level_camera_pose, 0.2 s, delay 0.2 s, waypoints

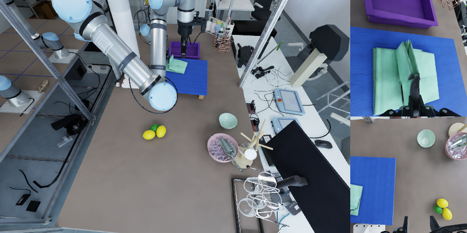R 51 477 759, 0 100 0, -7 0 -100, 42. L -60 801 1199, 55 84 5, 82 -52 -24, 12. Camera 1000, 1 82 57, 100 -1 0
R513619440500600500493500400042 L485700550555584505582448476012

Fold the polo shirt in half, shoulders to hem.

R513619440500600500492500400042 L484702550554584506583449476000
